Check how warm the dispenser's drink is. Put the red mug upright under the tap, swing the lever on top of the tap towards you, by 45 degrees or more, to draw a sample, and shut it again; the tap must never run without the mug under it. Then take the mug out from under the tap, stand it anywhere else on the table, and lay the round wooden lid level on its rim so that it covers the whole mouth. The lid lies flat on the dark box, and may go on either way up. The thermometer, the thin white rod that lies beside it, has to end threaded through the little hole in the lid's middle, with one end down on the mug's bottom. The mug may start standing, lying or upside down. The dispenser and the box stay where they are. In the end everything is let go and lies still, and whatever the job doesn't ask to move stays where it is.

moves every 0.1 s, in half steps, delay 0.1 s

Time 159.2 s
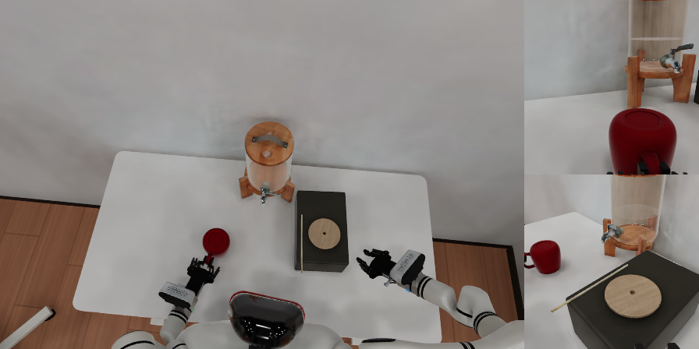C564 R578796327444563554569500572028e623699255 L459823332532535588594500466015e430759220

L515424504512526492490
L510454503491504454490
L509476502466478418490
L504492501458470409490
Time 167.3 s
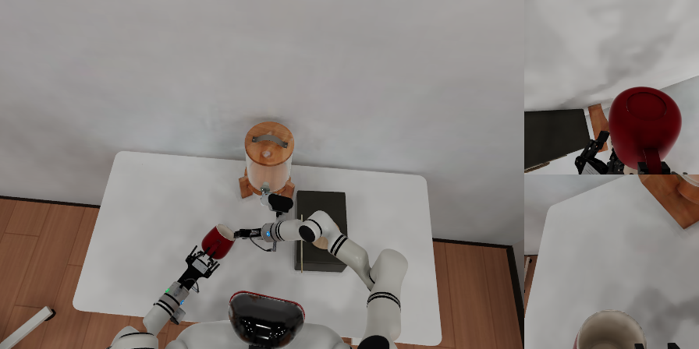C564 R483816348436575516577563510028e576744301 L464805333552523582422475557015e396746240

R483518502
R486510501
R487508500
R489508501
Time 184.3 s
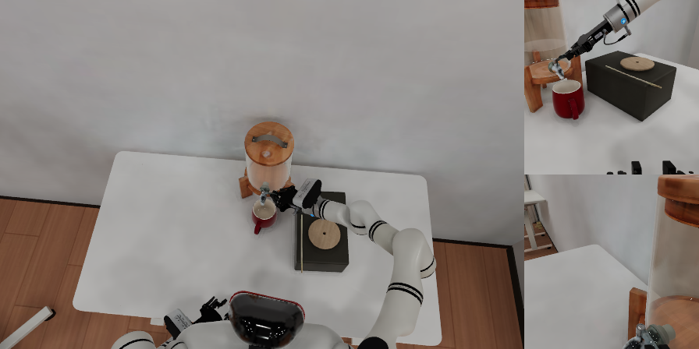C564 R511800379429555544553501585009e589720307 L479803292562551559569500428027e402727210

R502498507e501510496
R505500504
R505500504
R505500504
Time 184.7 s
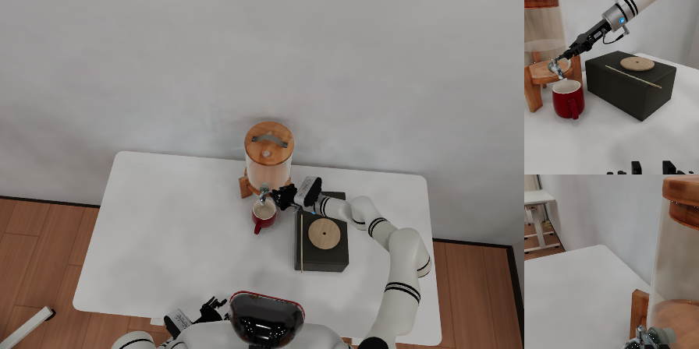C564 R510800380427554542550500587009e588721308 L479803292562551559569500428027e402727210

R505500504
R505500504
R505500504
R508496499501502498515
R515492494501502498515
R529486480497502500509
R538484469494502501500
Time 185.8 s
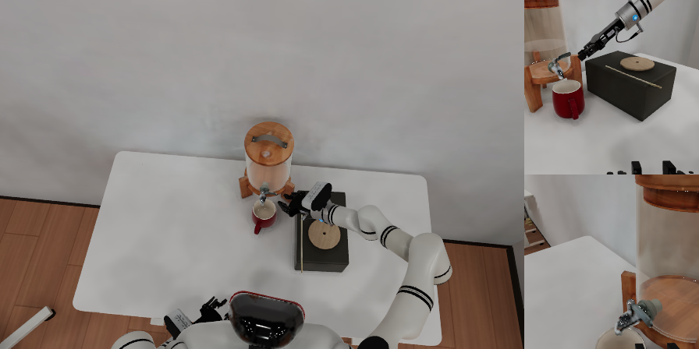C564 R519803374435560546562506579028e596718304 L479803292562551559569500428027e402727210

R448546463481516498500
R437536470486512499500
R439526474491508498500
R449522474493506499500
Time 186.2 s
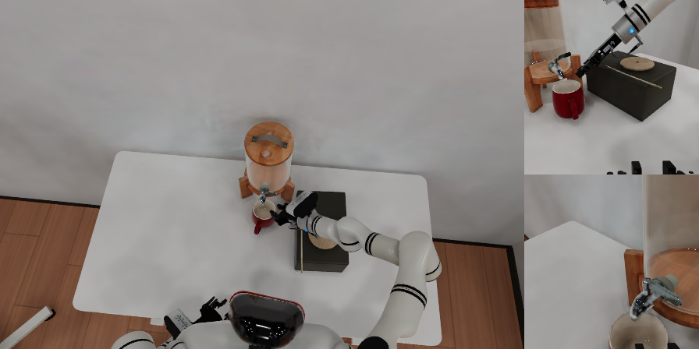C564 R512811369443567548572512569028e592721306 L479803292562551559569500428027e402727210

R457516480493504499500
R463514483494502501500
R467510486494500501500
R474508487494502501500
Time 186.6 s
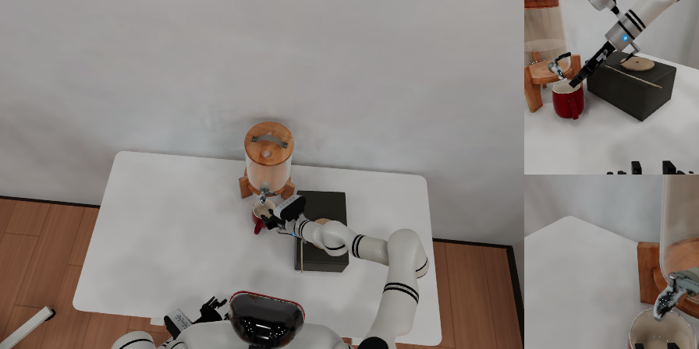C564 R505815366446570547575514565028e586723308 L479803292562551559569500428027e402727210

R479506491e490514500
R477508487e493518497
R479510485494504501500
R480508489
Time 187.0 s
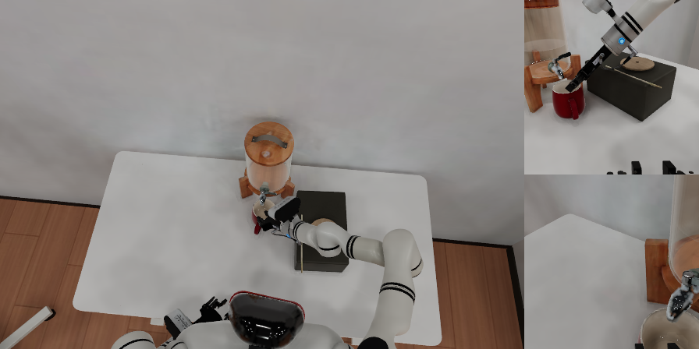C564 R503816366447571547576514563028e584725308 L479803292562551559569500428027e402727210

R480504489
R486502491
R492500494
R492500494e503508497
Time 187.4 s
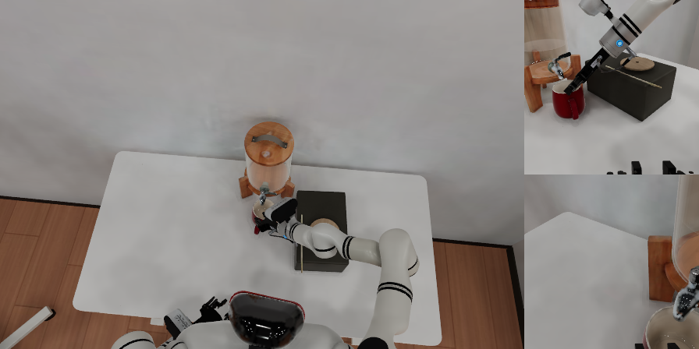C564 R501817365448571547577515562028e582726309 L479803292562551559569500428027e402727210

R492500494
R492504491
R495502493
R497498497
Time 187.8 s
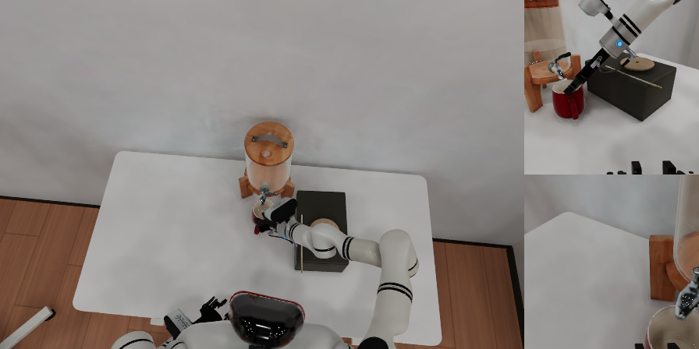C564 R500817365448571547577515562028e583726308 L479803292562551559569500428027e402727210

hold
hold
hold
hold
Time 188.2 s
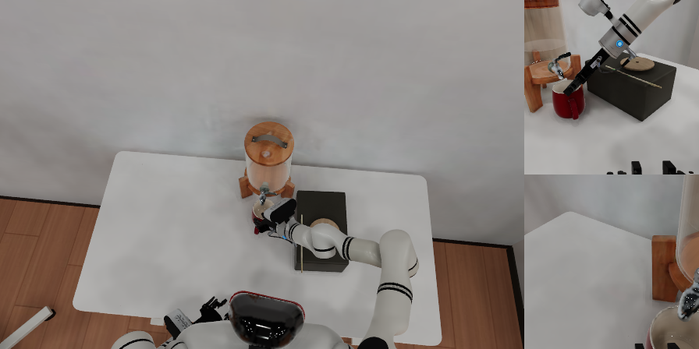C564 R500817364447571547576515563028e582727308 L479803292562551559569500428027e402727210

hold
R492510507
R486518511
R484520510
R484516507
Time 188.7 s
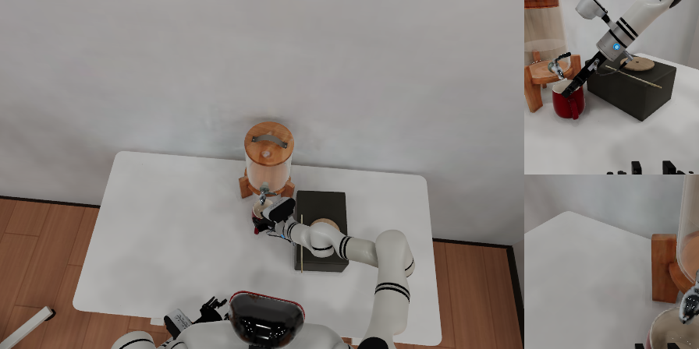C564 R499819366448571547576515563028e580728309 L479803292562551559569500428027e402727210

R489514507
R492508504
R493508505
R491508505e493514497
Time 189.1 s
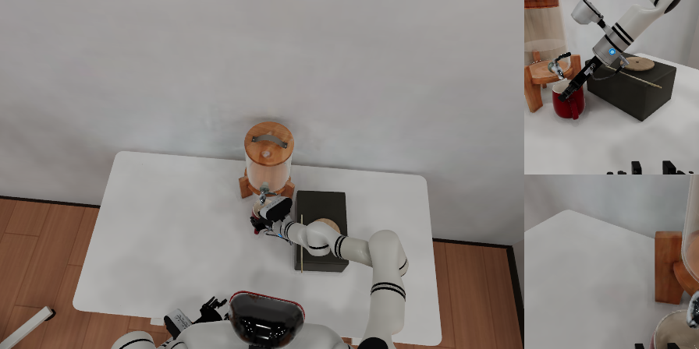C564 R497821367447571547576515563028e577730309 L479803292562551559569500428027e402727210

R491510505e491516495
R495512503496504502500
R497508503
R496502502
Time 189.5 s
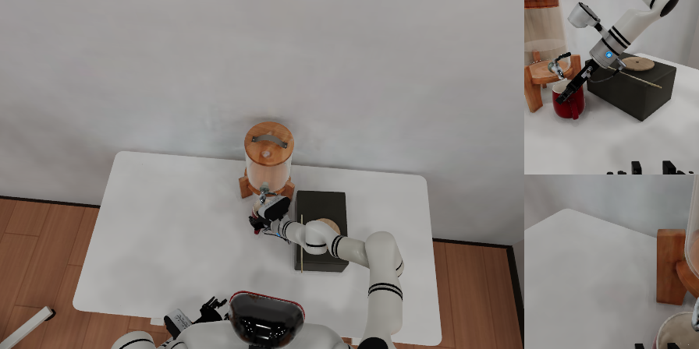C564 R496823368447571547576515563028e576731309 L479803292562551559569500428027e402727210

R498502499500500500472
R500500500500500500472
R500500500500500500485
R498500499500500500491
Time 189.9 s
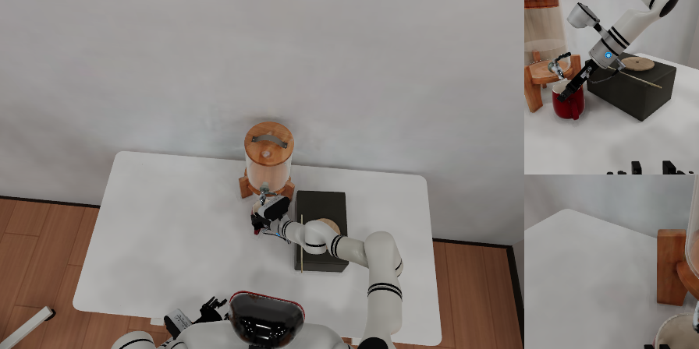C564 R495823369447571547576515563010e575731309 L479803292562551559569500428027e402727210

R498500499500500500491
R498500499500500500491
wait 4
R496490479
R494478457
R494482441
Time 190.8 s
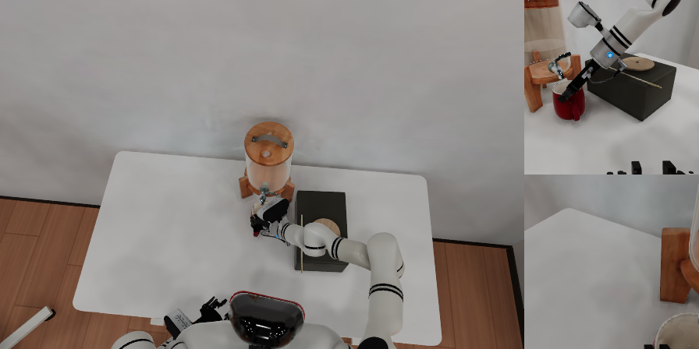C564 R494822365447571546576516563010e577733307 L479803292562551559569500428027e402727210

R499492438
R499498435
R496498432
R494498431e521546455
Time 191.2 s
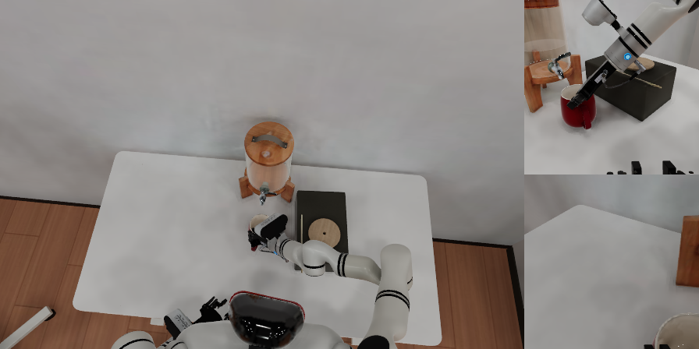C564 R493820352448571546576516563010e583739301 L479803292562551559569500428027e402727210

R495498437e517544457
R497500459
R500500469
R500502469
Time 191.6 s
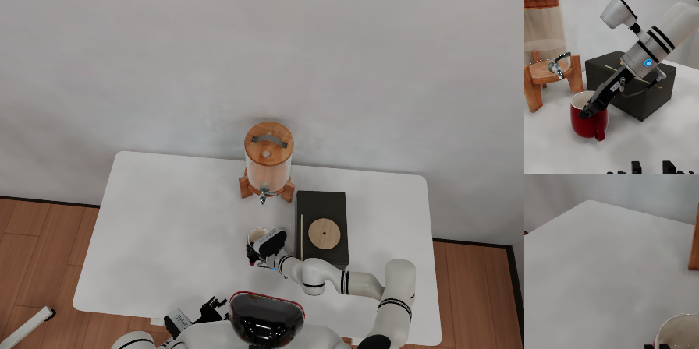C564 R493820341448571546577516562010e586746294 L479803292562551559569500428027e402727210

R495502465
R496500473
R498500480
R500500484
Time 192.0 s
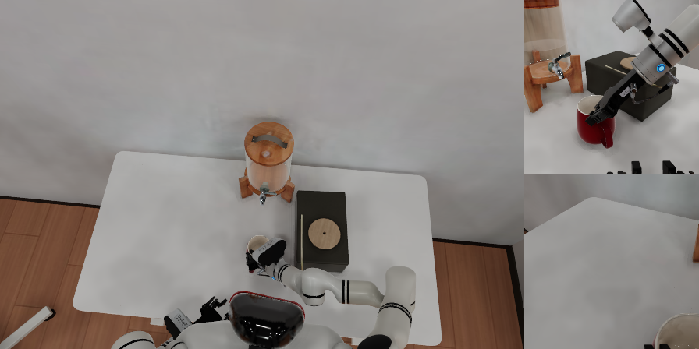C564 R492820334448571546577516562010e587749291 L479803292562551559569500428027e402727210

R500506490
R498510496
R498514499
R498514499e500516482
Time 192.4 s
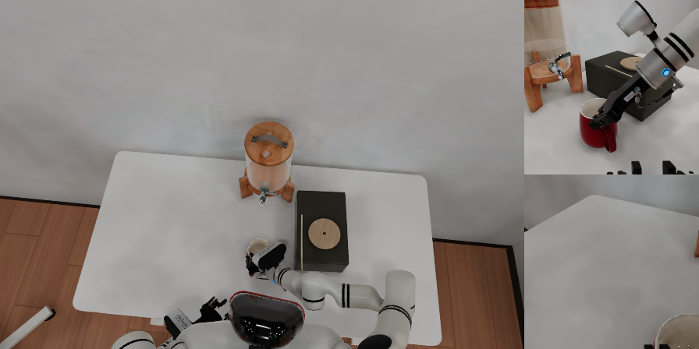C564 R492822333448571546577516562010e587751289 L479803292562551559569500428027e402727210

R498508499e501514483
hold
hold
hold
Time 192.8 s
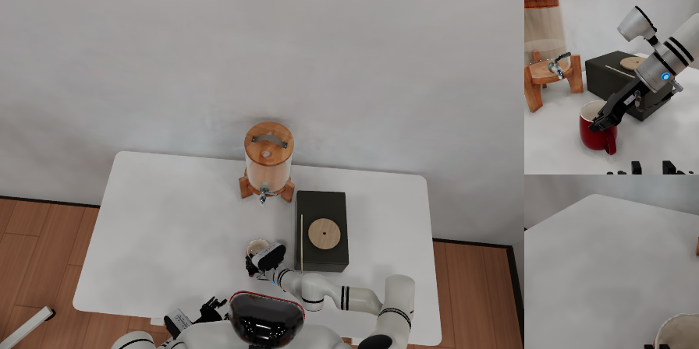C564 R492823332447571547576516563010e587753287 L479803292562551559569500428027e402727210

hold
R501502498500500500517
R501502498500500500517
R500502500500500500513
R502500501
hold
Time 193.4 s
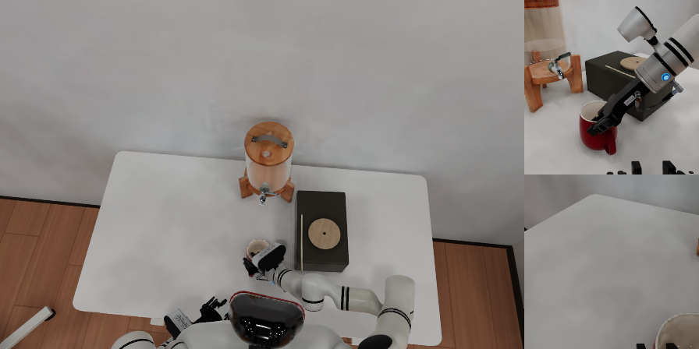C564 R492823332447571547576516562025e587752287 L479803292562551559569500428027e402727210

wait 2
R527472489498502499500
R552442478500504497500
R563448502498512496520
R563464528497520495520
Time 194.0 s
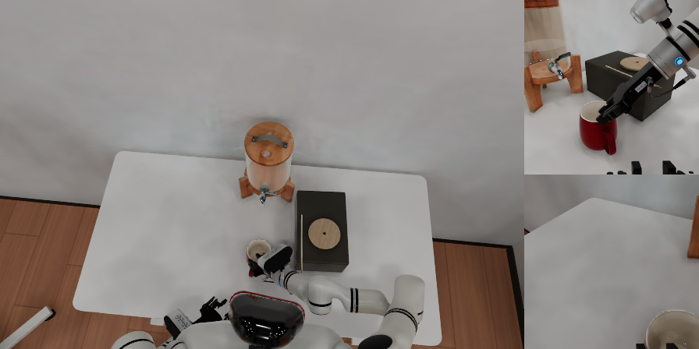C564 R498816330449572547578516561029e592749286 L479803292562551559569500428027e402727210

R559470538498520493512
R555468534498518493500
R558470537498518493500
R555470537499518494500e515480507
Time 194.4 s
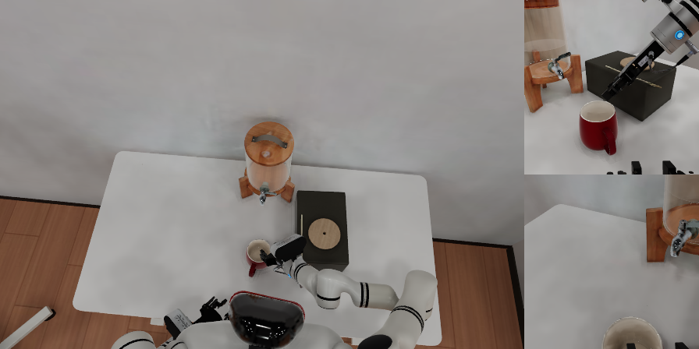C564 R510809337459575552586513549045e596744288 L479803292562551559569500428027e402727210

R558474537498520493500e512482504
R559478535497520495500
R556480535497520495500
R559484538498520493500
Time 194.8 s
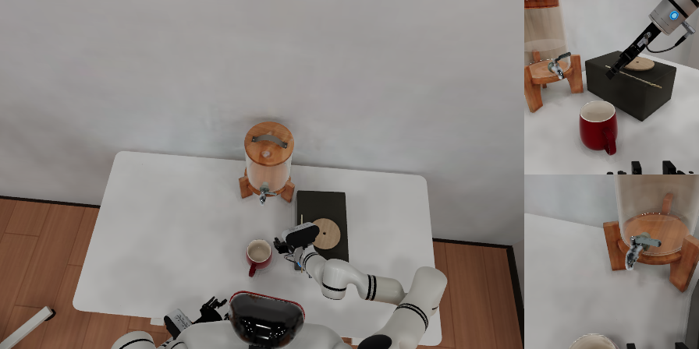C564 R521804344470577556593511536045e598740290 L479803292562551559569500428027e402727210

R560488541498520493500
R561492539498520493500
R561498539498520493500
R562504540497522495500
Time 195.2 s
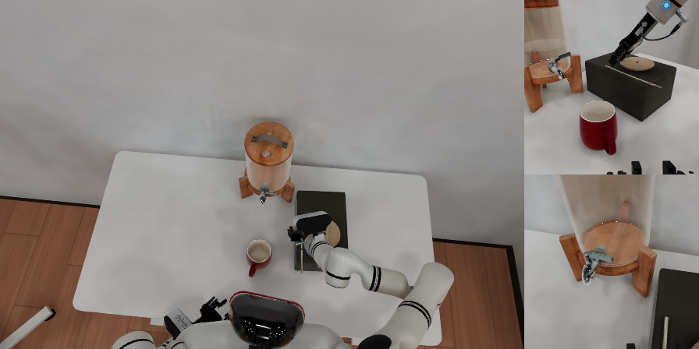C564 R533802352481579558597507522045e600736292 L479803292562551559569500428027e402727210

R564504539497522495500
R558504537498520493500
R550506533498518493500
R543504527498516496500
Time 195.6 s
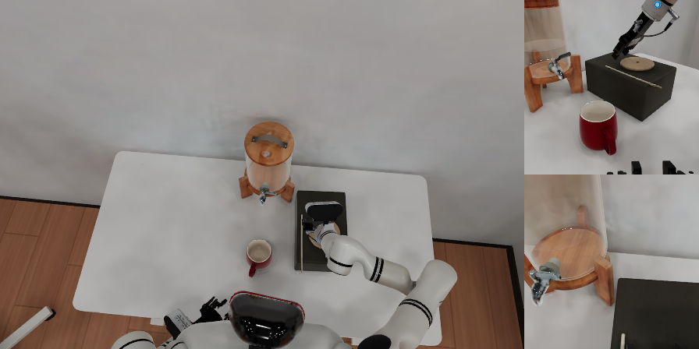C564 R545803360493581558600503508045e600734293 L479803292562551559569500428027e402727210

R532504521497512497500
R527504517498510496500
R515500510
R508506506
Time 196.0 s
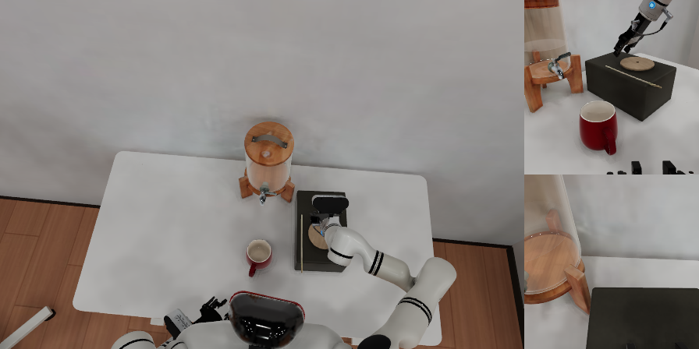C564 R551803363500582558600500500045e599733294 L479803292562551559569500428027e402727210

R506512505
R507516503500504500500
R506516502
R506516502
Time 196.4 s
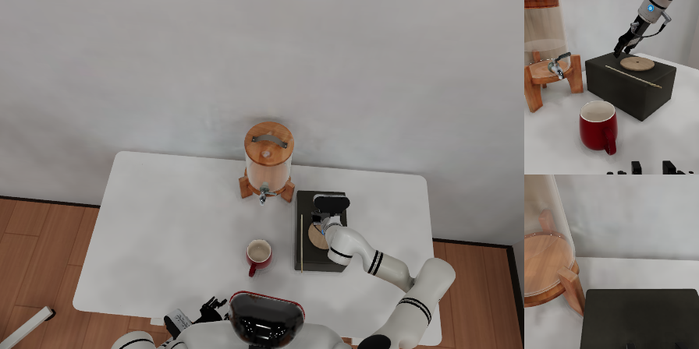C564 R553805365501582558600500498045e599734294 L479803292562551559569500428027e402727210

R507516503498502499500
R506512502
R499506502
hold
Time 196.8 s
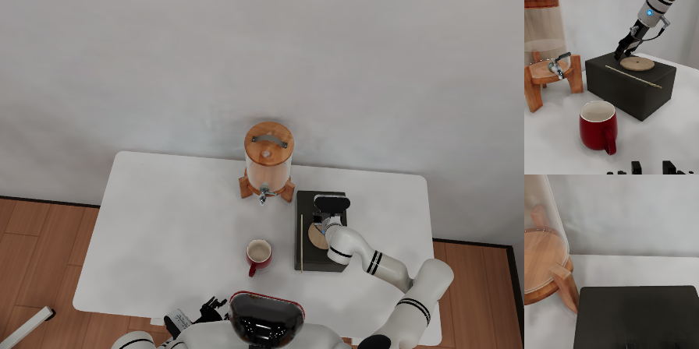C564 R554808365502582557600499497045e599735294 L479803292562551559569500428027e402727210

hold
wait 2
R500504500
R500510500
R501514498
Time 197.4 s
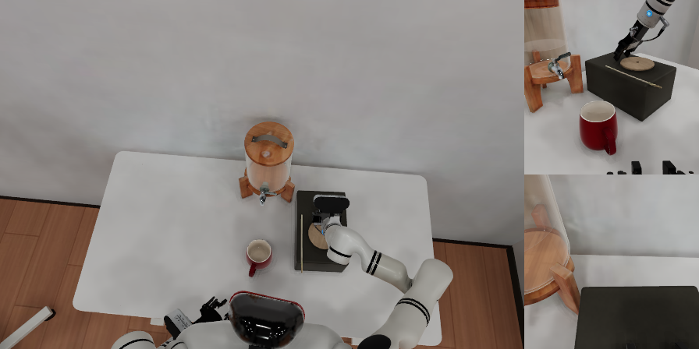C564 R554808365502582558600499498045e598736294 L479803292562551559569500428027e402727210

R501516498
R501516498
R500500500
R500500500500500500500
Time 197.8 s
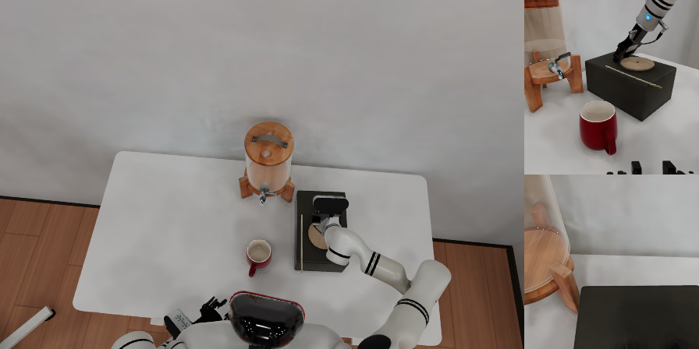C564 R553810366502581558600499498045e598737293 L479803292562551559569500428027e402727210

hold
hold
R500500490
R500498484
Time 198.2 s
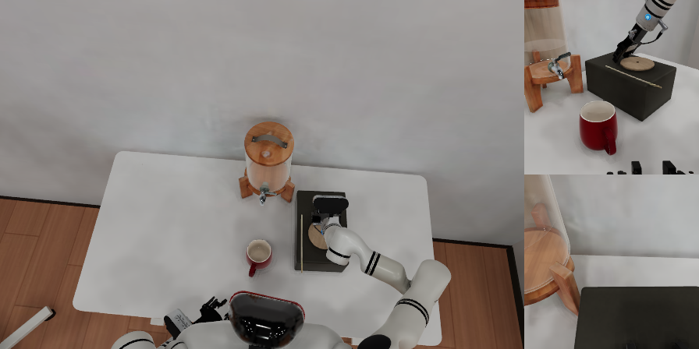C564 R553810366502581558600499498045e598737293 L479803292562551559569500428027e402727210

R501500470
R503500461
R503500456
R504500454
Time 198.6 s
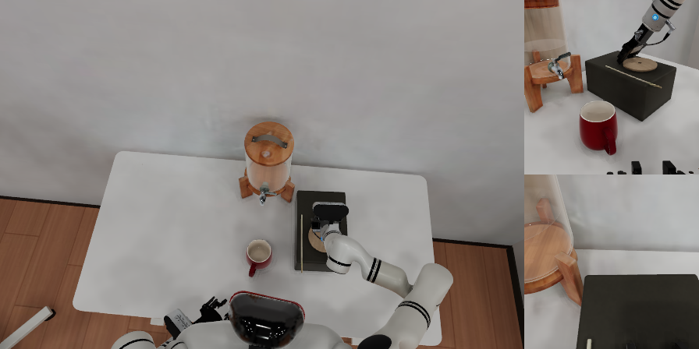C564 R553809360501581558600500498045e599738291 L479803292562551559569500428027e402727210

R503500458
R504502467
R503502471
R502502481
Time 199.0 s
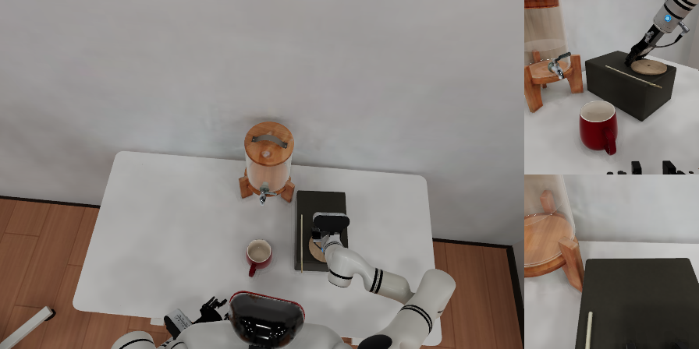C564 R553809352502581558600499498045e601739288 L479803292562551559569500428027e402727210

R501502486
R501500486
R501500483
R501502483
